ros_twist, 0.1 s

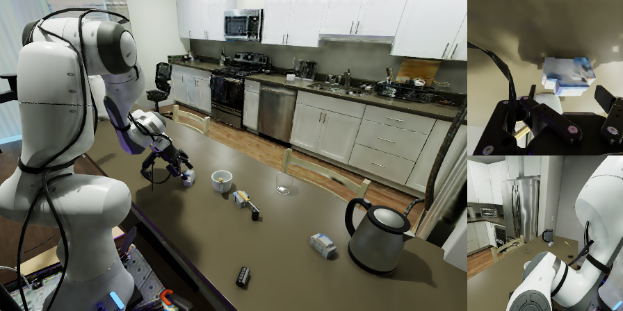R 453 244 47, 40 -48 -78, 78 62 2, 88. Camera -17 -497 628, 62 61 -49, 71 -71 2

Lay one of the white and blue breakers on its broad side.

twist: {linear: {x: -0.003, y: -0.002, z: -0.040}, angular: {x: 0.00, y: 0.00, z: 0.00}}
gripper: {position: 0.088}
